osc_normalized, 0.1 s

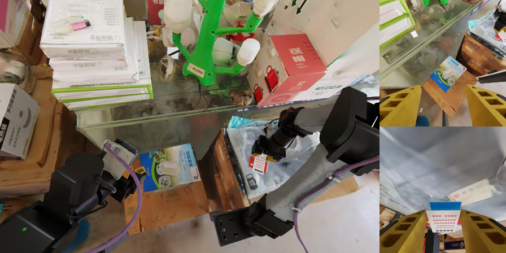R 199 -438 -89, -17 10 -98, -53 -85 0, 45. L 226 51 115, 52 -52 -68, -71 -70 0, 61. Camera 95 -22 615, 37 -20 -91, -23 -97 12

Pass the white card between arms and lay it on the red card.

[0.000, 0.002, -0.001, -0.003, 0.002, 0.005, -0.29, 0.000, 0.000, 0.000, 0.000, 0.000, 0.000, -0.33]
